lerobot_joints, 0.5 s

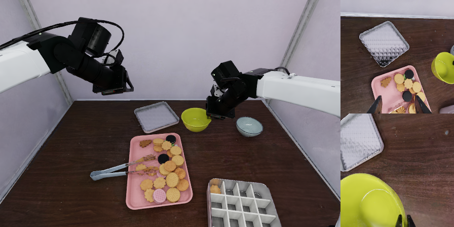R joints 31 111 97 -45 0 33, 423 -152 150, 44 26 -86, 2 -96 -28, 6. L joints -32 101 108 -53 0 -26, 401 147 286, 58 -37 -73, -21 -93 30, 39. Camera -80 3 575, 78 0 -63, 0 -100 0
{"right_j1.pos": 30.7, "right_j2.pos": 110.5, "right_j3.pos": 96.7, "right_j4.pos": -44.9, "right_j5.pos": -0.2, "right_j6.pos": 33.4, "right_grip.pos": 7, "left_j1.pos": -32.3, "left_j2.pos": 101.1, "left_j3.pos": 108.0, "left_j4.pos": -53.1, "left_j5.pos": 0.2, "left_j6.pos": -26.0, "left_grip.pos": 42}

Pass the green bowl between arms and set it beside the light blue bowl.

{"right_j1.pos": 23.7, "right_j2.pos": 104.0, "right_j3.pos": 78.4, "right_j4.pos": -30.3, "right_j5.pos": 1.9, "right_j6.pos": 36.4, "right_grip.pos": 0, "left_j1.pos": -31.9, "left_j2.pos": 100.4, "left_j3.pos": 108.0, "left_j4.pos": -53.6, "left_j5.pos": 1.3, "left_j6.pos": -25.2, "left_grip.pos": 43}
